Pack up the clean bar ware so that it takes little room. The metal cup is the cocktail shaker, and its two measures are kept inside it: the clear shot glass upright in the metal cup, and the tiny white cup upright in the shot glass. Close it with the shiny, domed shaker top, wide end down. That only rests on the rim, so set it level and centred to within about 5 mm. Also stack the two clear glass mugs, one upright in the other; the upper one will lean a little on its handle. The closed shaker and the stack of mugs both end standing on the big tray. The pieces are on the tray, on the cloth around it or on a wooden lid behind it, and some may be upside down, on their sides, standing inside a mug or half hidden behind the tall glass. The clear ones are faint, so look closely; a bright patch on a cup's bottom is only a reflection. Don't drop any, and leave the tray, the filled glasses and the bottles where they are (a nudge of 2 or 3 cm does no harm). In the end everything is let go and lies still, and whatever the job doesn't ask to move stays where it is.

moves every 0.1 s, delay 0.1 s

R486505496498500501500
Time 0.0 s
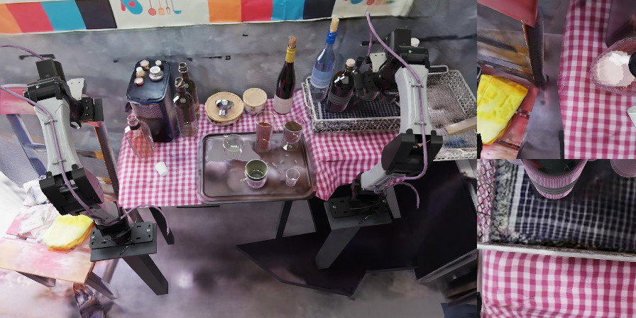C557 R609699446495589545599498515090 L388699415493589545599500516090

R473509491495501501500
R469510490494501502500
R468511486494504502500
R470513483493506502500
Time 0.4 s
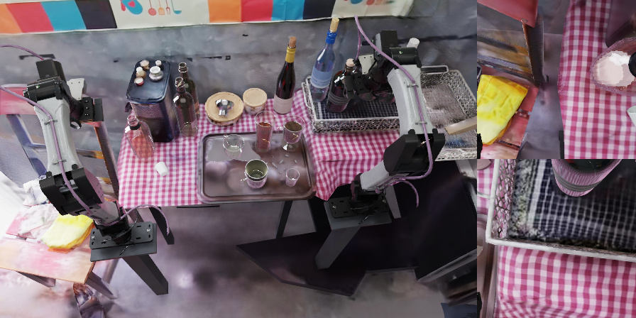C557 R600701445492591542598500519090 L388699415493589545599500516090

R471515482492506501500
R469514481492506501500
R469514481492508501500
R471516481492508501500
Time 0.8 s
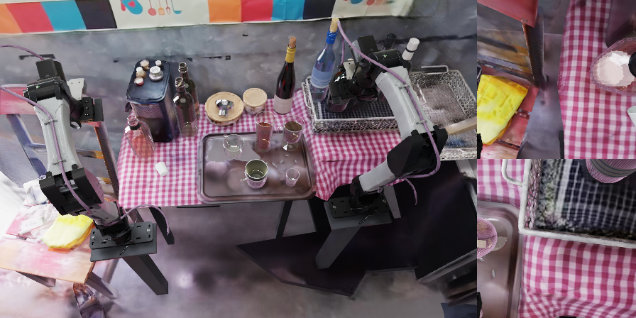C557 R588705441490593536598503519090 L388699415493589545599500516090

R470517481492508500500
R470519482492508499500
R469519482492507499500
R469519482492508499500
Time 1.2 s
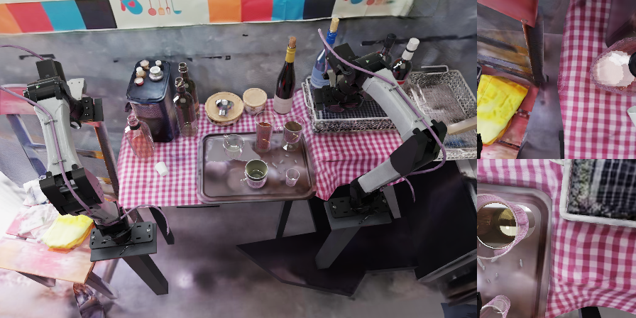C557 R577708436489594531598505518090 L388699415493589545599500516090

R469518482493508498500
R468518482494508498500
R468518482494508498500
R469518482495509499500
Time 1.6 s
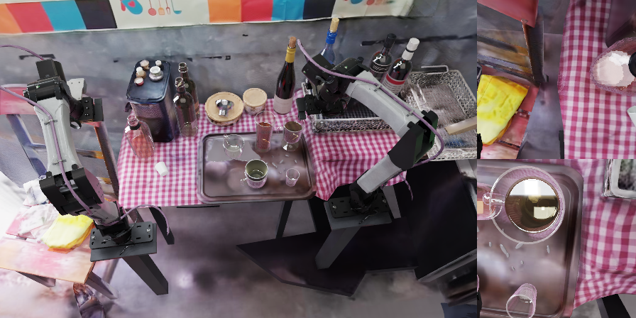C557 R565713430490596525598506516090 L388699415493589545599500516090

R469518482496508499500
R468518481496508499500
R468518481496508498500
R469518481497508498500
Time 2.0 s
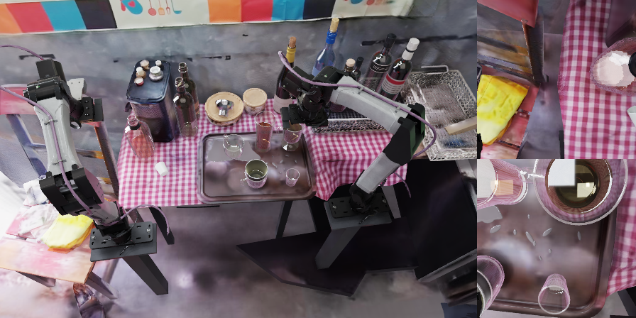C557 R551719422490598519599507513090 L388699415493589545599500516090

R469517481497508499500
R469515480498507500500
R468514480498507500500
R468514479498507500500
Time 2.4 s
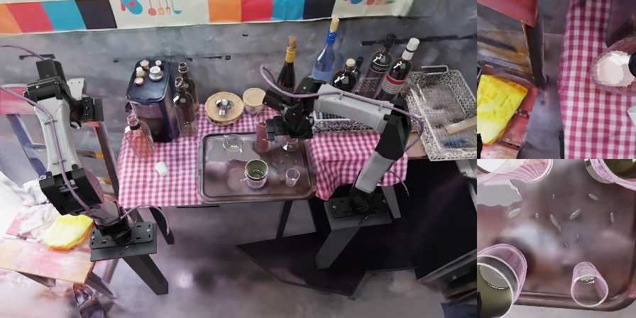C557 R541725414492599515599506510090 L388699415493589545599500516090

R467513478499507500500
R469512479499507501500
R478507486499506501500
R483506489499506501500
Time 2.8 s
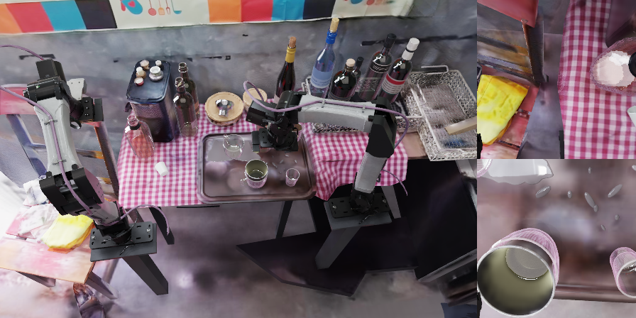C557 R530731406492599513599507507090 L388699415493589545599500516090

R485504490499505501500
R485505488499504500500
R487505488
R489504490
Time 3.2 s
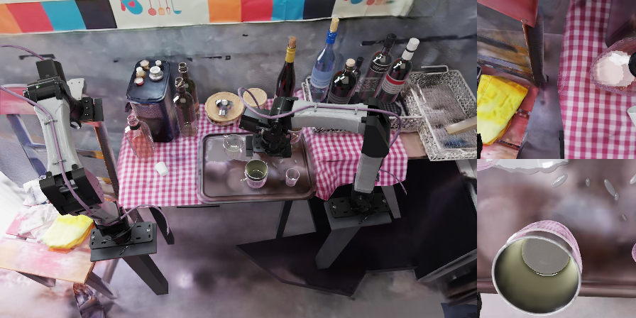C557 R526733404491599513600509504090 L388699415493589545599500516090

R492503493
R493502493499503500500
R494502493
R494502493
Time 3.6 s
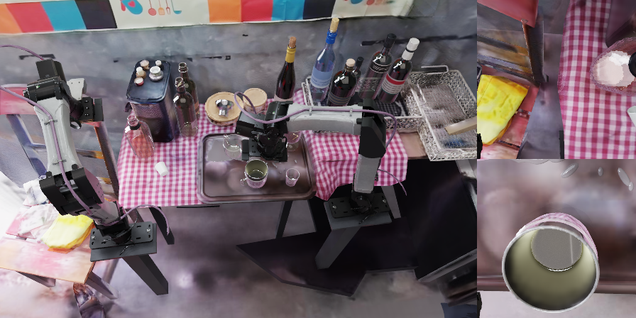C557 R522735401491599512600509502090 L388699415493589545599500516090

R494503493
R496502495
R497500497
R499499498
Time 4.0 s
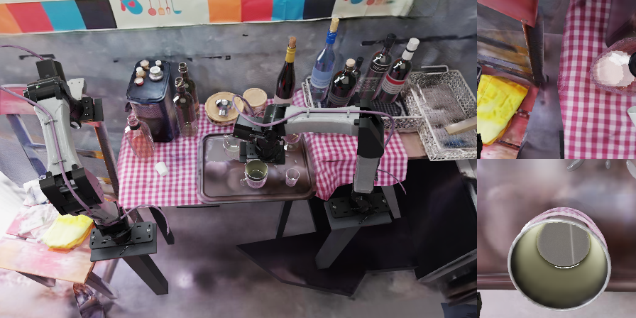C557 R521736399490599512600509502090 L388699415493589545599500516090

R499499498
R500499498
R500499498
R501500498
